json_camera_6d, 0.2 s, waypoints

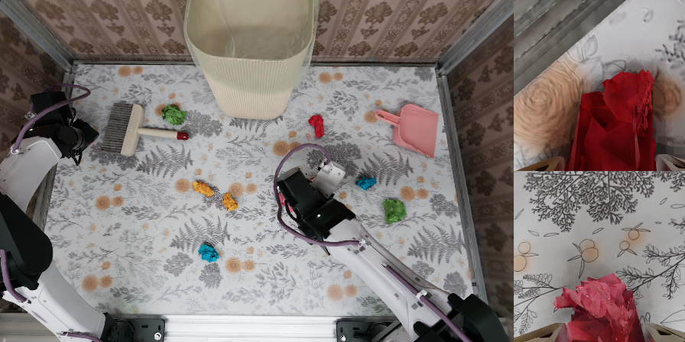R 145 47 717, 21 -25 94, 88 47 -7, 34. L -501 -91 786, -39 -10 92, 65 -74 20, 37. Camera 750, 0 -25 -97
{"right": {"position": [0.145, 0.047, 0.717], "rotation": [0.426, -0.845, -0.322, 0.879, 0.471, -0.073], "gripper": 0.034}, "left": {"position": [-0.501, -0.091, 0.786], "rotation": [-0.654, -0.670, -0.351, 0.647, -0.736, 0.199], "gripper": 0.037}}

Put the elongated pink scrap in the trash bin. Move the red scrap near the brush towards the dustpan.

{"right": {"position": [0.145, 0.012, 0.641], "rotation": [0.320, -0.834, -0.449, 0.923, 0.381, -0.050], "gripper": 0.000}, "left": {"position": [-0.497, -0.084, 0.762], "rotation": [-0.645, -0.688, -0.332, 0.670, -0.718, 0.186], "gripper": 0.000}}
